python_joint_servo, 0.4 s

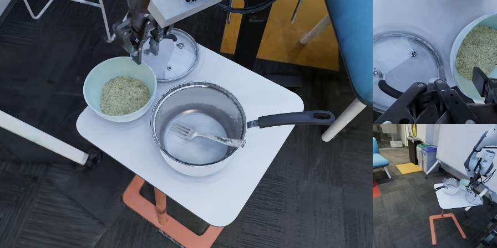R joints -2 48 -24 -119 62 169 59, 482 -327 106, 14 -16 -98, 66 -72 21, 37. Camera 886 -256 571, -46 1 -89, 3 100 0
arm.servo_j([-0.034, 0.832, -0.416, -2.070, 1.085, 2.946, 1.030])
arm.gripper.move(0.037)

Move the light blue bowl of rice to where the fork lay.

arm.servo_j([-0.045, 0.842, -0.403, -2.061, 1.086, 2.950, 1.020])
arm.gripper.move(0.038)
